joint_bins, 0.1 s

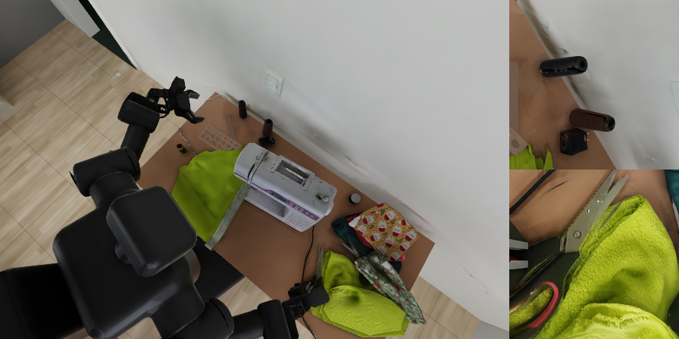R joints 24 -5 -26 -130 1 70 22, 295 -410 21, 56 -8 -83, -14 -99 0, 11. L joints 18 17 42 -133 -7 55 -67, 352 431 196, 75 -30 -59, -35 -93 2, 107. Camera 216 -133 1080, 17 23 -96, 82 -57 0

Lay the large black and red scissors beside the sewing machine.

128 128 128 128 128 127 128 0 128 128 128 128 128 128 128 255
